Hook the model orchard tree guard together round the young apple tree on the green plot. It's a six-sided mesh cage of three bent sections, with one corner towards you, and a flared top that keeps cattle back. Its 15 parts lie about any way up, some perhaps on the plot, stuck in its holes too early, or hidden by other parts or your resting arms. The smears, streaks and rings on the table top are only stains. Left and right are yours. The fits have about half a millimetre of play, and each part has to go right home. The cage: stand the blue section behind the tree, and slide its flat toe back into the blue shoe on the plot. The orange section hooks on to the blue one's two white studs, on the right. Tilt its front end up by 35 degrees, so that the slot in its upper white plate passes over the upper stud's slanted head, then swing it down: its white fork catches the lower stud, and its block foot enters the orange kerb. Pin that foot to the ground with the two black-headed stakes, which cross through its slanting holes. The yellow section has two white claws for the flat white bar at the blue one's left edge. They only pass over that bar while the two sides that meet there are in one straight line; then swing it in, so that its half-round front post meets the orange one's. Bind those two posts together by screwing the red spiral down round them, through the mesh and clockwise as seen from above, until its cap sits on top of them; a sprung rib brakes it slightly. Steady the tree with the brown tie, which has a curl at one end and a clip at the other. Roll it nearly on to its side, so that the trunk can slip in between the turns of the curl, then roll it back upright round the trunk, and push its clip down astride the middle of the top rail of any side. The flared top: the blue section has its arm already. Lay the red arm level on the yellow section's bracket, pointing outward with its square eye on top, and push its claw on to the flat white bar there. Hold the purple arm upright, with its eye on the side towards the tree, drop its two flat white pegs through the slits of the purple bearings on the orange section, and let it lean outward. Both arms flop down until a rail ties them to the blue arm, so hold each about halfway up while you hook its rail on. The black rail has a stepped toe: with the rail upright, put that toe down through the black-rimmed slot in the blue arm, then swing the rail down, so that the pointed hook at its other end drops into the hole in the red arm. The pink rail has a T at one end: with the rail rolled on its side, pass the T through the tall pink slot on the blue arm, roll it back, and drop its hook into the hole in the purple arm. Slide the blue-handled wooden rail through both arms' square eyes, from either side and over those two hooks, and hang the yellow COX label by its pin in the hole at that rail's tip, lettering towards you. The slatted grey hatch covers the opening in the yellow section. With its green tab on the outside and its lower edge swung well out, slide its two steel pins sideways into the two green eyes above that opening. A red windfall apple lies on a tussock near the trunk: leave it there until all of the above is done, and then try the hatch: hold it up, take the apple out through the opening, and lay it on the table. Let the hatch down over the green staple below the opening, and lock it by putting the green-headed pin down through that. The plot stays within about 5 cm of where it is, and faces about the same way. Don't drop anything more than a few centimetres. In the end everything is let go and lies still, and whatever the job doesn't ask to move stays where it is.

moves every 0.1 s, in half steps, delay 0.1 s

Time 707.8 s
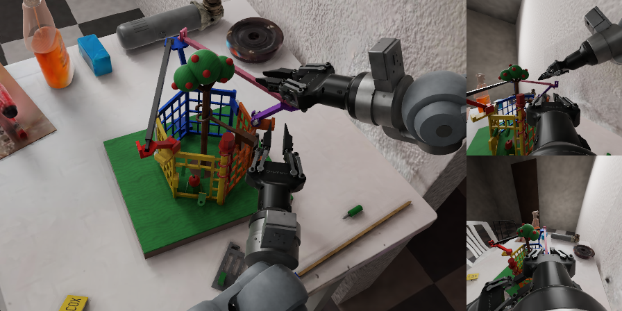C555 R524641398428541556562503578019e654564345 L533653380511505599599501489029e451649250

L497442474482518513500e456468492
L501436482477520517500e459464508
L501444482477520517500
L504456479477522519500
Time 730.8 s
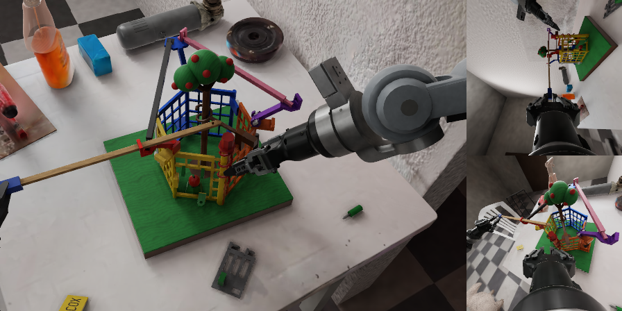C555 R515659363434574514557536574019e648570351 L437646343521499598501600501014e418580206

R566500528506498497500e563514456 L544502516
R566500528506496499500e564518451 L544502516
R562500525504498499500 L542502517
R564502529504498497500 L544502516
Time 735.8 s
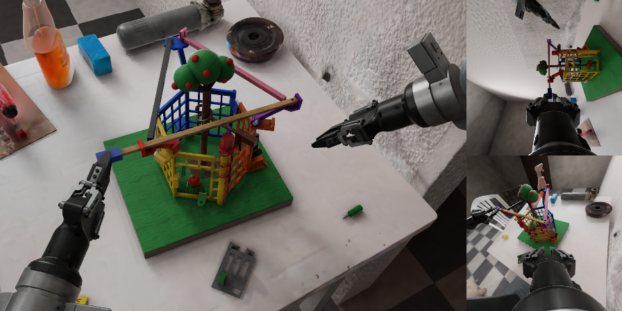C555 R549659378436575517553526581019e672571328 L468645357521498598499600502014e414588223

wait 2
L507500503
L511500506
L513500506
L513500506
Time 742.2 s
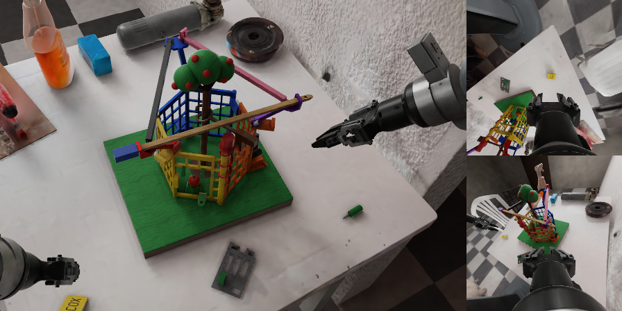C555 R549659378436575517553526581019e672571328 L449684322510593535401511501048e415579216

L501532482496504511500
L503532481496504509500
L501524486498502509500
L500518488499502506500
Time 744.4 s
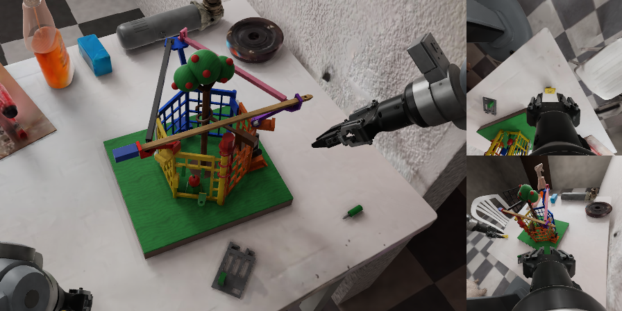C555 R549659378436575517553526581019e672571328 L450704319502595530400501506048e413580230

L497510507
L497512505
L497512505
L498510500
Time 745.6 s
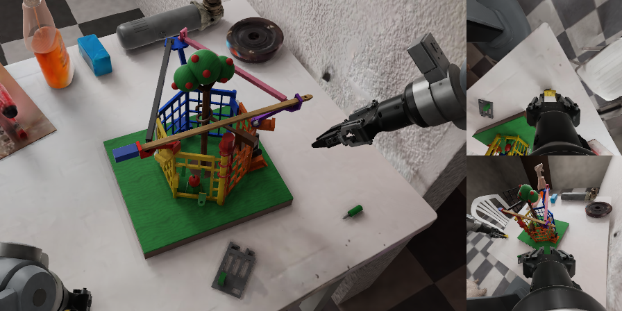C555 R549659378436575517553526581019e672571328 L450707320502596529400501506035e413579235

L496498503
hold
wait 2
R514462501496498489500 L498470500
R529424503492498477500 L498442500
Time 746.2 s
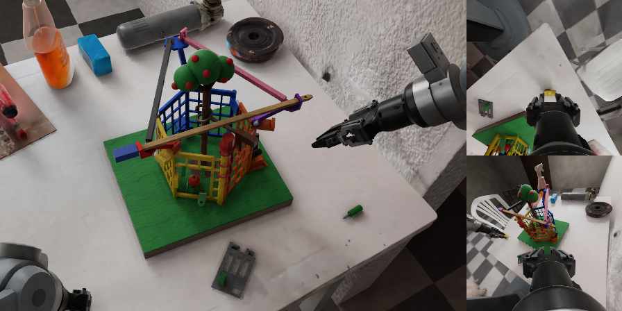C555 R551656377441580513554527580019e668561329 L449704320502596529400500505035e413578232

R524394522495498474500 L511422514511508506490
R529402525496496470500e398266499 L520418523521514512490
R535410536499498464500e360258479 L533424522523518516490
R530416541501498461500 L535430524526520518490
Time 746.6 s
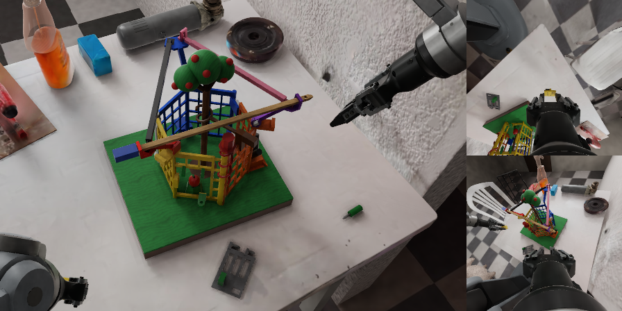C555 R555639379455589507556521580019e654535328 L451690324496592539401491512035e413577225

R534442542505496462500 L537434524528520517490
R543464547508494464500e353392462 L535434522527520515490
R531486527504498479500e398436474 L525462512516512507490
R532514531510494486500 L525468512514510508490
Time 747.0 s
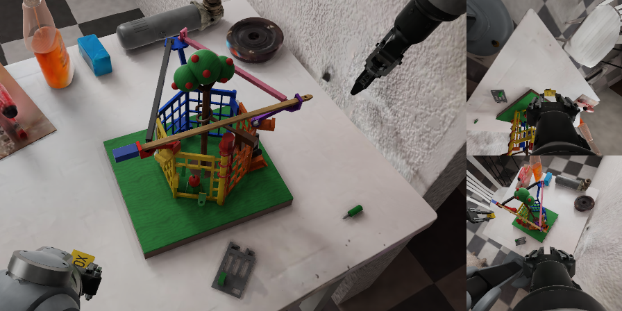C555 R560630386475596509556507583019e628510323 L456679328493583555405478522035e414577219

R543540533513490483500 L526458520519514513490
R535540524510492486500e445490508 L529462515516512509490
R516548521508490490500e430492515 L529468515514512508490
R513562528508490488500 L530464521516514511490
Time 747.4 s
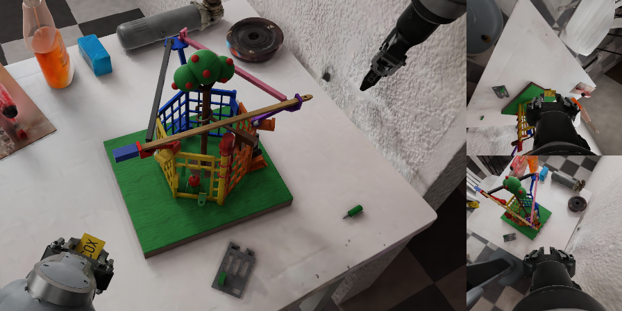C555 R565637392482597516550495587019e619508324 L460671333491575565409467527035e414577219

R513564526506492491500 L532466518516514511490
R506534513503496495500 L539462523518516511490
R503512504e482500503 L544456528523518514490
Re483496497 L534470518516514509490
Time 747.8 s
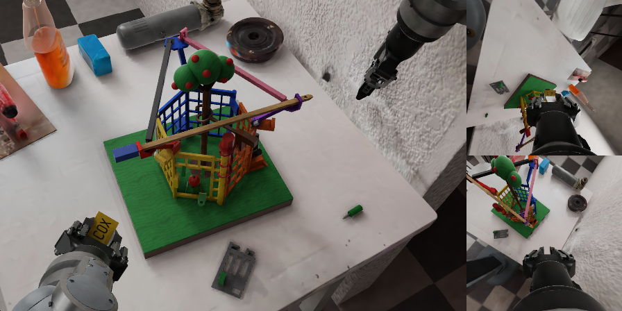C555 R567645395485597518547491588019e613509328 L466662339492564577417453530035e414577221

L535472514514514508490
L537458526519518513490
L534468518514514510490
L532470520514512510490
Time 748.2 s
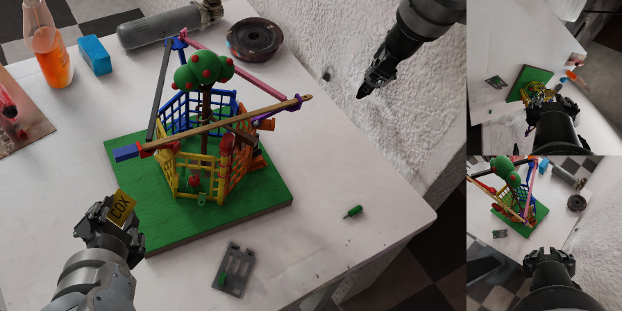C555 R567645395486597518546491588019e611509328 L472655343496555584424444533035e413577225

L540458527519518513490
L534468520514514510490
L537474522512512510490
L551470531517518513490
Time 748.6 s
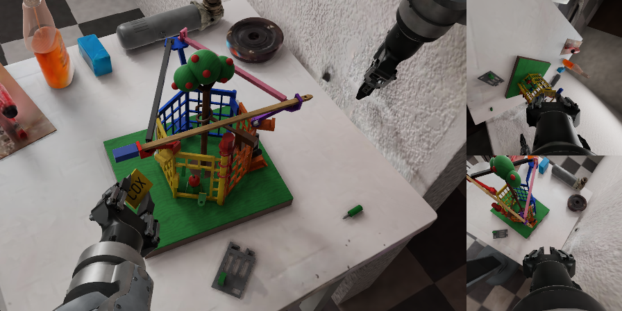C555 R567645395486597518547491588019e611509328 L479648348500545589432435533035e413576231

L544476528514516512490
L540482529514512512490
L551480535517514513490
L551482533514516512490
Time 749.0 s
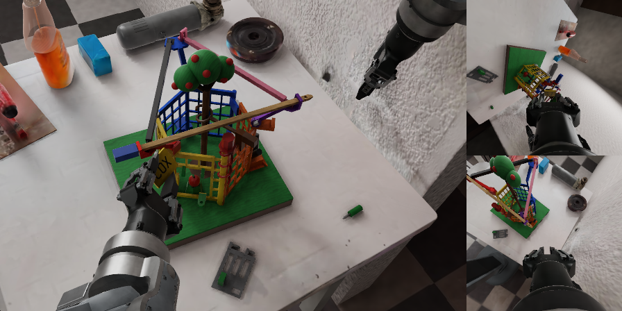C555 R567645395486597518547491588019e611509328 L490643355507534594442425532035e413576244

L547482534514514512490
L552480537517516513490
L551482535515516514490
L547482536515512514490
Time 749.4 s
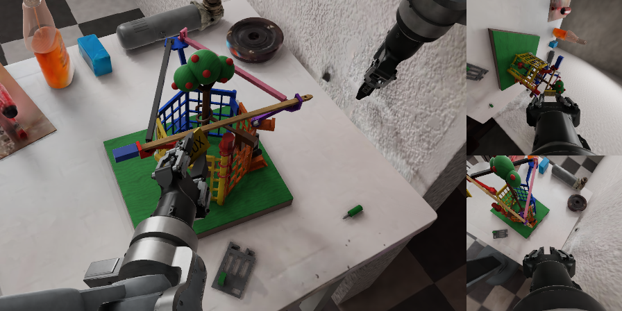C555 R567645395486597518547491588019e611509328 L500639362516525595453417530035e416576258

L552478539515514516490
L552480537515514514490
L550480540515514516490
L556482540517516515490
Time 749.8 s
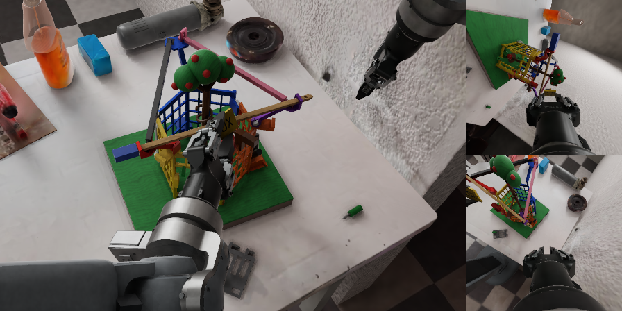C555 R567645395486597518547491588019e611509328 L511634369523517596465410525035e421576270

L552482537515514514490
L552494537515512516490e544478573
L558500540517514517490e554476584
L554508537515514516490
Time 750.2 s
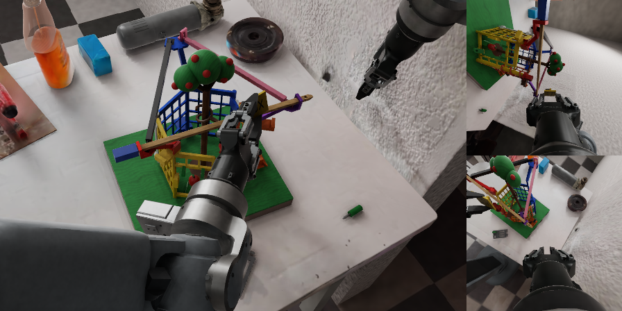C555 R567645395486597518547491588019e611509328 L525633377533509594478404516035e430573286

L550510538515512516490
L556512538515512516490e562484570
L553514535513512514490e568476569
L531504525510508510490
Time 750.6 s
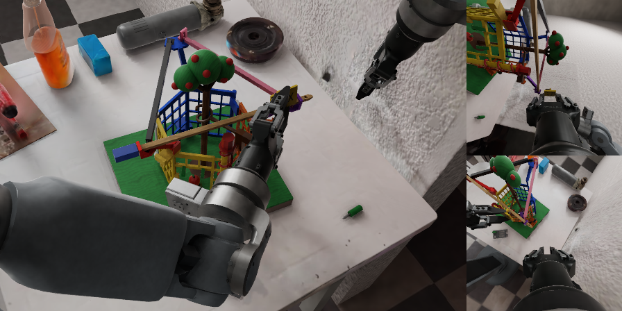C555 R567645395486597518547491588019e611509328 L536635384541504591489401509035e440571298

L520506521508506509490
L526504518507506507490e540486531
L528506517507506507490e545484532
L521502516507506507490
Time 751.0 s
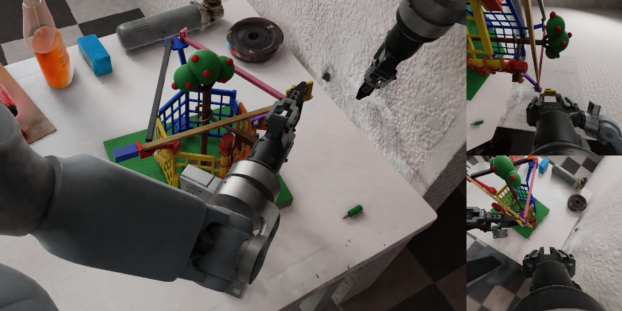C555 R567645395486597518547491588019e611509328 L541635387544501590493400505035e447569303

L515504514505504505490
L512502510505502503490
L512502508503502504490
L511502506503502504490e519494513
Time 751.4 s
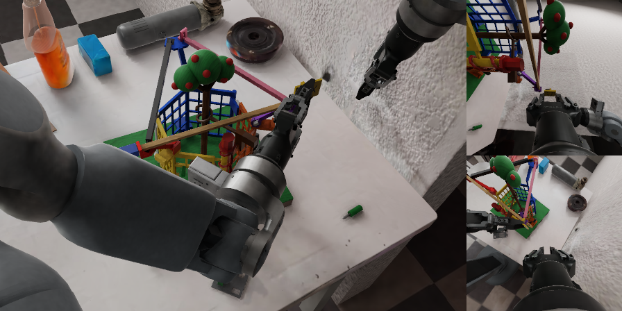C555 R567645395486597518547491588019e611509328 L544636389546500589496400502035e451568307

L511500506505504503490e521492512
L509500506
L508502509503502504490
L507500503
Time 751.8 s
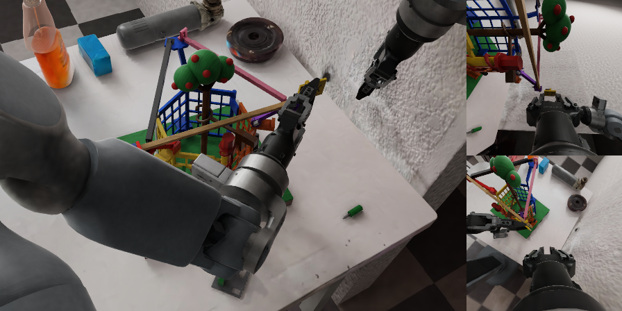C555 R567645395486597518547491588019e611509328 L546636390547499588498400500035e453568308

hold
hold
hold
L500506500
L500510500
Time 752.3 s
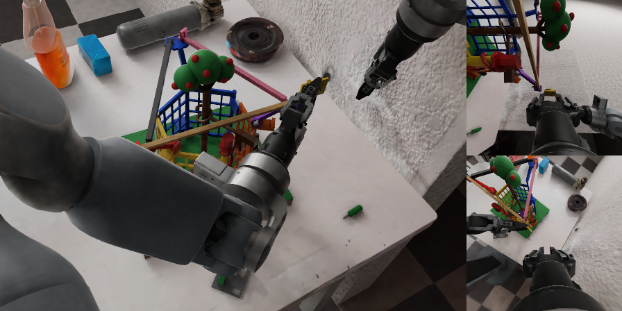C555 R567645395486597518547491588019e611509328 L546636390548499588499400500035e454568308

L500512500500498500490
L502510500
L502512500500498500490
L500510500
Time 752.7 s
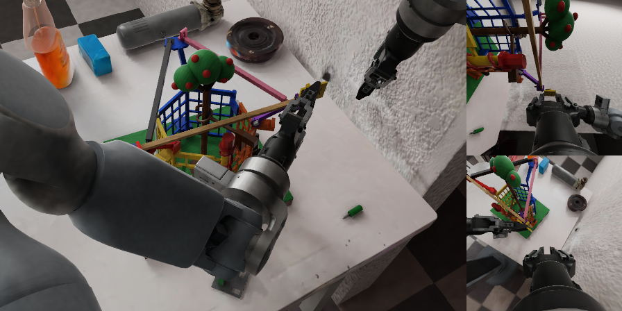C555 R567645395486597518547491588019e611509328 L546639390547499588499400500035e455570309

L502506500
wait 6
L500502500
L500506500
L500510500
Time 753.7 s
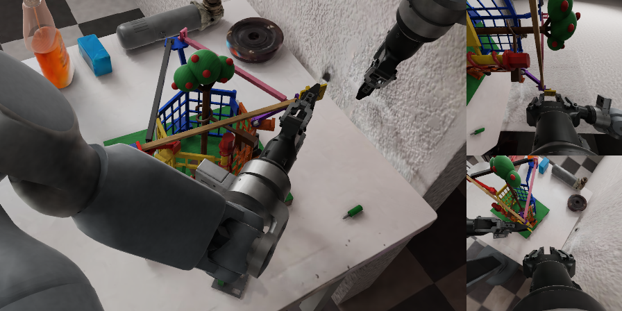C555 R567645395486597518547491588019e611509328 L546640390546499589499400500035e455571309

L500510500
L500510500
L498510500
L498508500
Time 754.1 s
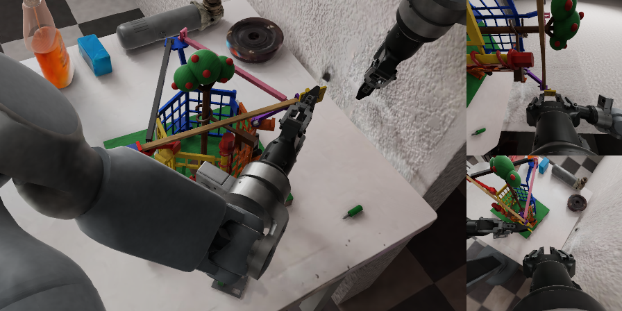C555 R567645395486597518547491588019e611509328 L546641390546499589499400499035e455573310

L498508498
L498506498
hold
hold
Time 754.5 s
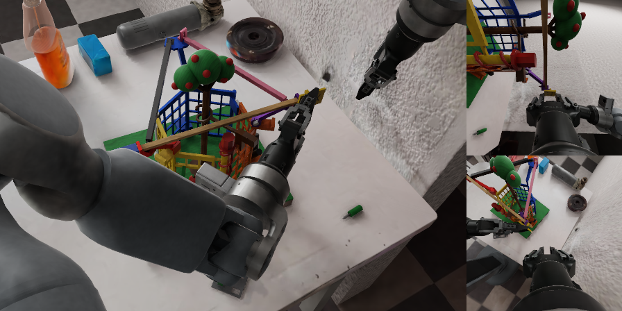C555 R567645395486597518547491588019e611509328 L546642390546499589499400500035e455573310

L500504500
L500508500
L500510500
L500510498
L500510498
L500510500
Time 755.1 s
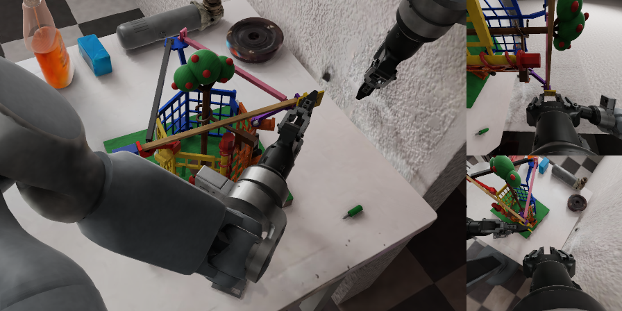C555 R567645395486597518547491588019e611509328 L546644390546499589499400500035e456575310

L500506500
L500506498
L500504498
L500504498
L500504498
L500504498
L500504498
L500504500
L500504500
L500504500
L500504500
L500504500
L500504500
L500504500
hold
L502502500
L504500501
L504500501
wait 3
L502500500498498500515
L502500500498498500515
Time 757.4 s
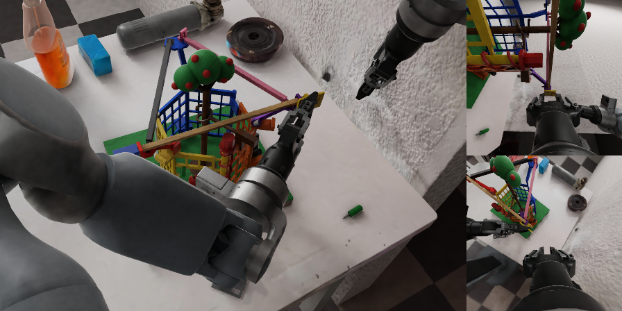C555 R567645395486597518547491588019e611509328 L546644390546499589499400500036e456575310

L502500500500500500514
L502494502502500500505
L502492502
L502490502
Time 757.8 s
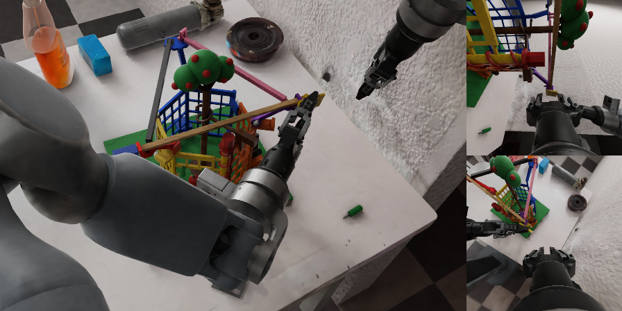C555 R567645395486597518547491588019e611509328 L546646390546501589500400501050e456575310

L502490502
L502490502
L502492500
L502494500
L502496500
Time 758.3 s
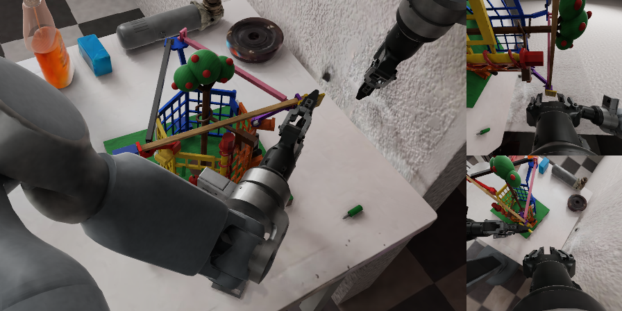C555 R567645395486597518547491588019e611509328 L546645390546500589500400501050e456575310

L500496500
hold
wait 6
R486516478504498509514 L493500485
R472534458507496517514 L484500470
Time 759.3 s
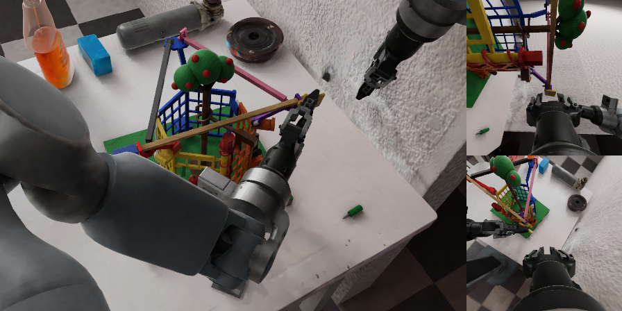C555 R565647394481596521546490588026e614509329 L545644388546499589499400500050e455575309

R470544438504496520510 L481502465
R468544439504496520500 L479506461496500499500
R468546439504496520500e557532520 L476512456491500496500
R470546438504496520500e558538526 L474516456489500496500
